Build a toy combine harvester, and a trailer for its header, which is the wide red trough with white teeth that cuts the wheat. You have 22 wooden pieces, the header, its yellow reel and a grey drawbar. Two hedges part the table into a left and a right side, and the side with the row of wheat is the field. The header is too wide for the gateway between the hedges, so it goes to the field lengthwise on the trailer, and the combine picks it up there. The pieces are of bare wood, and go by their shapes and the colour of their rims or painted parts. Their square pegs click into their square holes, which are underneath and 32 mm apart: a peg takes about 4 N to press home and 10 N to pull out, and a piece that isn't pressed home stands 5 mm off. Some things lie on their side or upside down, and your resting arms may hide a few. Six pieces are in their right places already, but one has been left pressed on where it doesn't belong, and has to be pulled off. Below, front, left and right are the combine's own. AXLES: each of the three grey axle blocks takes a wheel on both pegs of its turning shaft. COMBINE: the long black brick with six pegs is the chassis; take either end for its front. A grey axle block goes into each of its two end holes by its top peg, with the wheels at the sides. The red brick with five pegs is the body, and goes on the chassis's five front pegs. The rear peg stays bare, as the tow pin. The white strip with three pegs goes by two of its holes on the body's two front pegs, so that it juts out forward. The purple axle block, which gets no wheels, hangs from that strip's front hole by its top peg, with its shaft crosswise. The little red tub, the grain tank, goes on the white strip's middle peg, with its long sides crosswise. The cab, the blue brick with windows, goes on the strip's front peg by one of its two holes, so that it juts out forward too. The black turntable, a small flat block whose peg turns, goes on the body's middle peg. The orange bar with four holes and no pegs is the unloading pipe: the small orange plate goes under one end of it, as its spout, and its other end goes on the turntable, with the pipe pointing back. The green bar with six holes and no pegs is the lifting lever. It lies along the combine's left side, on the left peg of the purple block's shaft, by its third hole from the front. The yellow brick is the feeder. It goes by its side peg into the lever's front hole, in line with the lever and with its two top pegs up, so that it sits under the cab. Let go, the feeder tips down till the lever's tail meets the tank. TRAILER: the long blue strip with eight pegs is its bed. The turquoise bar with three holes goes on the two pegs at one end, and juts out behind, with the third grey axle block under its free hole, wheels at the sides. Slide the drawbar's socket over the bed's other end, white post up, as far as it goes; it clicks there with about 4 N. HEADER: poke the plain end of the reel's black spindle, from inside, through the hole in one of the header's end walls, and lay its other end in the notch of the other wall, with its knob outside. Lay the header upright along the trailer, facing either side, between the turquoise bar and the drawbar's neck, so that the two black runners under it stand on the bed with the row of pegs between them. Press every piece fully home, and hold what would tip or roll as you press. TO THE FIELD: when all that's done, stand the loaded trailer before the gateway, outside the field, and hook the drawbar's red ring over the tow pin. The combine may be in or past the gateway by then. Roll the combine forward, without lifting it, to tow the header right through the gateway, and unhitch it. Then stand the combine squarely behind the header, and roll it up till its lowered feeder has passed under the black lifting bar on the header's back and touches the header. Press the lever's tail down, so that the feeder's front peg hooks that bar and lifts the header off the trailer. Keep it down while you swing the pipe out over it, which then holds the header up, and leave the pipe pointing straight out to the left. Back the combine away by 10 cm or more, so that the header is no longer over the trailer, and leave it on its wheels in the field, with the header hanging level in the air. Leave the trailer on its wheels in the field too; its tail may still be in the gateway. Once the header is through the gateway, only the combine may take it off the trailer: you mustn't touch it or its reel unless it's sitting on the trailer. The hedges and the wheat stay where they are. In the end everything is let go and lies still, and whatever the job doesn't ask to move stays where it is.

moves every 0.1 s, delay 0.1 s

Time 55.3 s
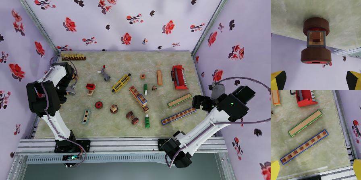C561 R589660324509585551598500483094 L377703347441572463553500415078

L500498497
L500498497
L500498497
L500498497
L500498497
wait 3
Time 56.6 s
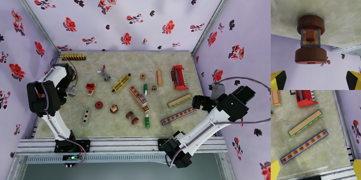C561 R589660324509585551598500483094 L377704345441570460553497415078

L486517503504499500500
L488512505504500500500
L490511505503501500500
L490510505503501500500
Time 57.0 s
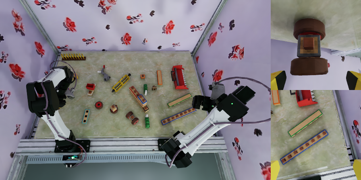C561 R589660324509585551598500483094 L374708343441570460554498416078

L489510503503500500500
L489509502
L490509503503501500500
L490509503503501499500
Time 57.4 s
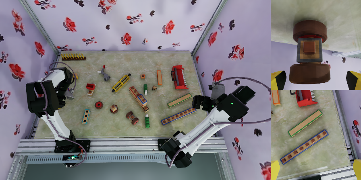C561 R589660324509585551598500483094 L373710342441570459555498416078

L492507504503501499500
L493505505503500499500
L494503506504501500500
L494503505503501500500
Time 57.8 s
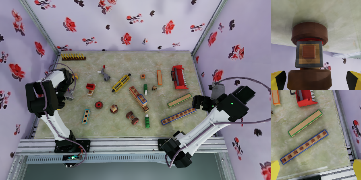C561 R589660324509585551598500483094 L372711342441570460554497416078

L494503505503500500500
L495502505503500500500
L495502505503500500500
L495502505503500500500
L495502505503500500500
L495502505503500500500
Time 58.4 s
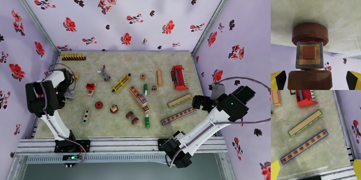C561 R589660324509585551598500483094 L372711342441570460554498416078

L495502504
L496501503
L498500503
L499500502
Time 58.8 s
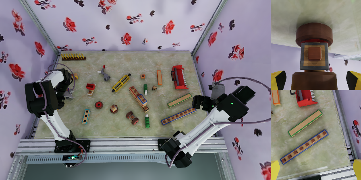C561 R589660324509585551598500483094 L371712343441570461554499416078

hold
hold
L500500501501500500460
L500500501501500500460
L500500501501500499460
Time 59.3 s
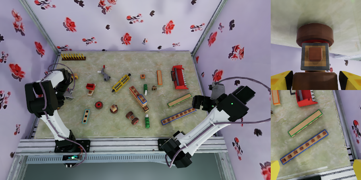C561 R589660324509585551598500483094 L371712343441571461554499416055

L500500501500500499460
L500499501500500499460
L500499501501500500460
hold
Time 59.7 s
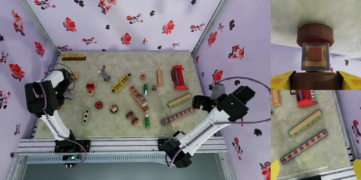C561 R589660324509585551598500483094 L371712343441571461554499416051

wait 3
L500492501
L500485501
L502475499503499499490
L503466498506497499490
L507466495513493498490
L512471492519490496490
L515481490523487495490
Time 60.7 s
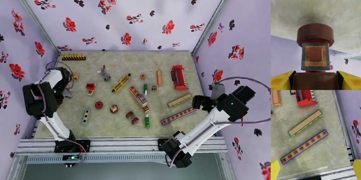C561 R589660324509585551598500483094 L371705344442574466556507417051

L517491488523485494490
L518500491525484493490
L518503497527483492490
L519504501529483492490
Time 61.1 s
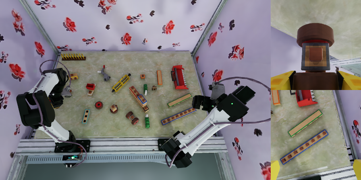C561 R589660324509585551598500483094 L375704338449582474566518427051

L519503505530484492490
L519504506531484491490
L519504508531484490490
L519504511531484489490
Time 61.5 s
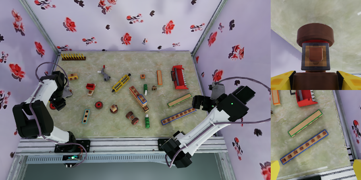C561 R589660324509585551598500483094 L380706336456589485575527439051

L519504514532484489490
L520503516532485488490
L520502517532485487490
L520501519532486487490
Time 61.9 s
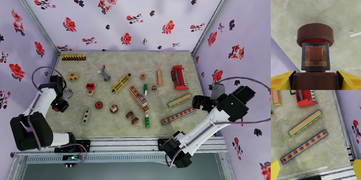C561 R589660324509585551598500483094 L385709335465594503585532458051

L520500521533486486490
L521499522533487485490
L521497524534488485490
L521496525534489484490
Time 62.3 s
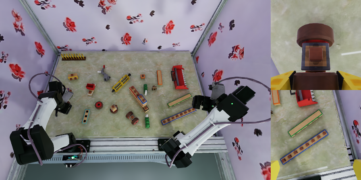C561 R589660324509585551598500483094 L389712335472594518591532474051

L521495526534489483490
L521493528534490482490
L521492529534491482490
L522491530534493482490
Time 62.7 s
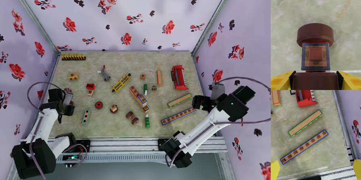C561 R589660324509585551598500483094 L395715335481591536597524490051

L521489529532494482490
L518487528528496484490
L515487526524498487490
L513488524521499489490
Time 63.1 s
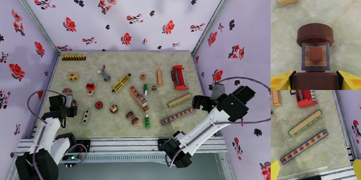C561 R589660324509585551598500483094 L399718337488585552599513500051

L511489522520500490490
L511491520518500491490
L511492518517500491490
L511491516515501492490
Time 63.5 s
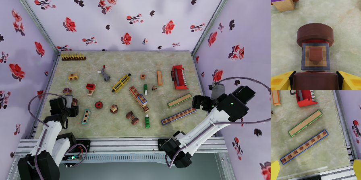C561 R589660324509585551598500483094 L400719339492579560600508503051

L510490515512501493490
L508488514511502494490
L508488513510502495490
L508489512509502495490
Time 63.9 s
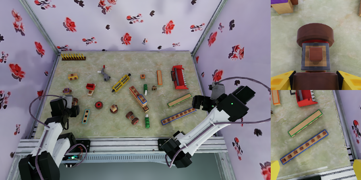C561 R589660324509585551598500483094 L401720340493577563600505505051

L507489512509502496490
L507489511508502496490
L507488511508502496490
L507489511508502496490
L507489511508502496490
L507489511508502496490
L507489511508502496490
L507488511508502496490
L507489511508502496490
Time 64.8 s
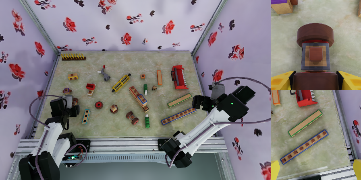C561 R589660324509585551598500483094 L401720340494577564600504505051

L505489510507502498490
L503489510507501499490
L502489510507501499490
L501489510507501499490
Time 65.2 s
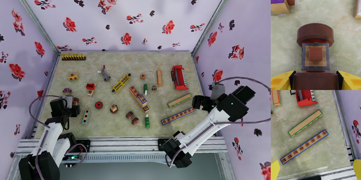C561 R589660324509585551598500483094 L402720340496576564600502504051

L501488510507501500490
L502489510507501500490
L501489509507501500490
L501489509507501500490
L501488509507501500490
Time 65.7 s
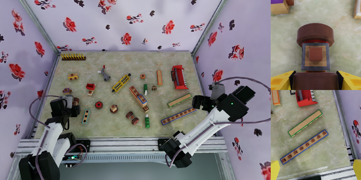C561 R589660324509585551598500483094 L403720340496576565600501504051

L501488510507501500490
L501492510506501500490
L501495511506502499490
L501495511506502499490
L501497511506502499490
L500498510506501500490
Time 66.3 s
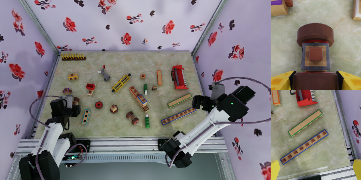C561 R589660324509585551598500483094 L403720341497575566600500503051

L500498509506501500490
L500499507505501500490
L500500506503501500490
L500500505
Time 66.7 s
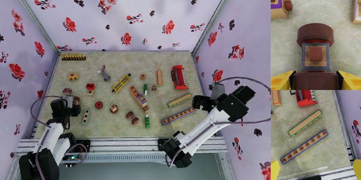C561 R589660324509585551598500483094 L403721342498573568600500503051

L500500504
L500500502
hold
hold
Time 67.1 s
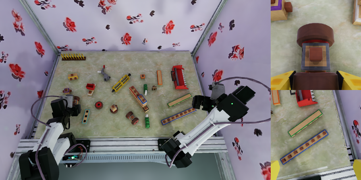C561 R589660324509585551598500483094 L403721343498572569600501503051

hold
L500500501501501499518
L500499502501501500518
L500499502501501500516
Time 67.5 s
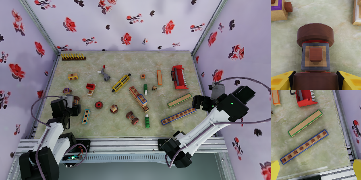C561 R589660324509585551598500483094 L403721343498572569600500503059

L501497503
L501497503
L500496503
L500490497
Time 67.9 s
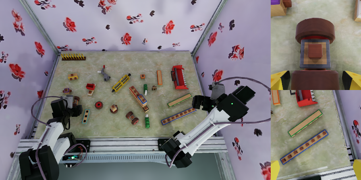C561 R589660324509585551598500483094 L403722342498574568600499503067

L500484492502501501500
L503475485500501500500
L506470480497501499500
L516466485489503496510
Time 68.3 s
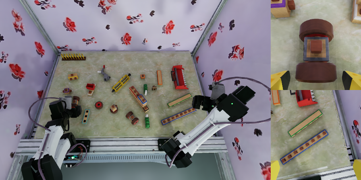C561 R589660324509585551598500483094 L403719340498572569600499504067

L524462491482505492510
L532468497476505491506
L534479497472503491500
L536487497471501494500
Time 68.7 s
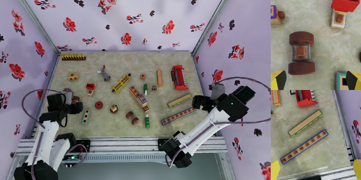C561 R589660324509585551598500483094 L410707340507581559600493497077

L534489499471499497500
L535491502473498501500
L535493504474498504500
L524495500481497505500
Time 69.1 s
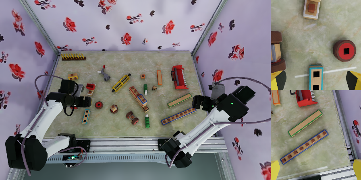C561 R589660324509585551598500483094 L424705343515594531599486494078

L522500499483497507500
L521502498485497509500
L523503500485499509500
L518501500489499508500
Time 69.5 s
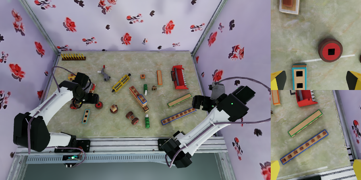C561 R589660324509585551598500483094 L434707345511598514599489495078

L510501498491498508500
L507502497493498507500
L506504497494499507500
L505503497495499507500
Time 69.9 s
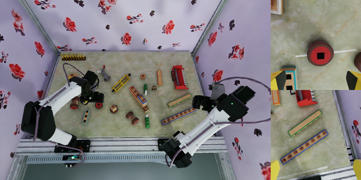C561 R589660324509585551598500483094 L439710346507600506600493495078

L504501498496499506500
L504500499497500506500
L504500499497500506500
L504500499497500506500
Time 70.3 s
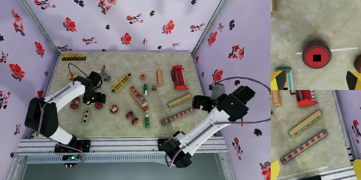C561 R589660324509585551598500483094 L441712346505600502600495496078

L503499500497500505500
L501497500498500505500
L500495500498500504500
L499494499499500504500
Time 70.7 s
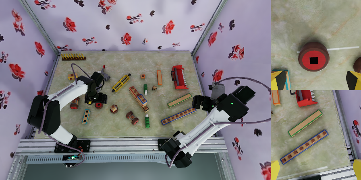C561 R589660324509585551598500483094 L443714346504600501600496496078

L499494499499500504500
L499495498498500504500
L499495498498500504500
L499494498498500504500
L499494498498501504500
L498494498499501504500
L498495497498501504500
L498495497498501504500
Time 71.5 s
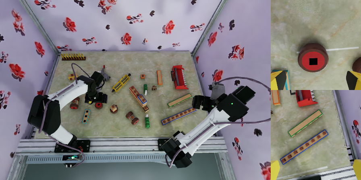C561 R589660324509585551598500483094 L443714347504600501600496496078

L498495497498501504500
L498495497498501504500
L498503497498500504500
L497512497498500504500
L497519497498499503500
L496522498498499503500
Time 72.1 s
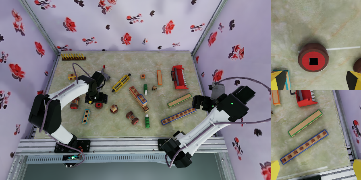C561 R589660324509585551598500483094 L443715346502600500600498496078

L497523498
L497517499
L498515499
L498513499
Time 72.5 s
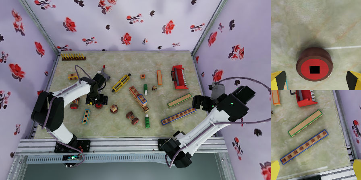C561 R589660324509585551598500483094 L443720346501600498600499496078

L498515499
L497515498
L498515498
L497514498
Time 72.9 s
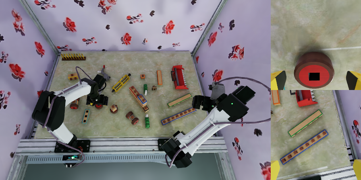C561 R589660324509585551598500483094 L443722346501600498600499496078

L497511498
L497509498
L497507498
L497507497
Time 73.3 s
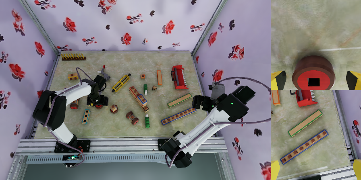C561 R589660324509585551598500483094 L443724347501600499600499496078

L497506496
L497506496
L497506496
L497506496
L497506496
L497506496
L497506496
L498504498
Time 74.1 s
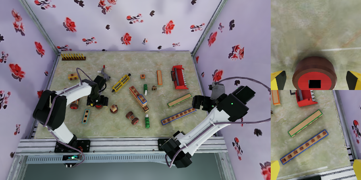C561 R589660324509585551598500483094 L442725346500600499600500497078

hold
hold
hold
L500500500500500500460
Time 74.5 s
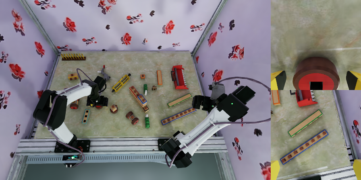C561 R589660324509585551598500483094 L442725346500600498600500497078

L500500500500500500460
L500500499500500500460
L500500499500500500460
L500500499500500500460
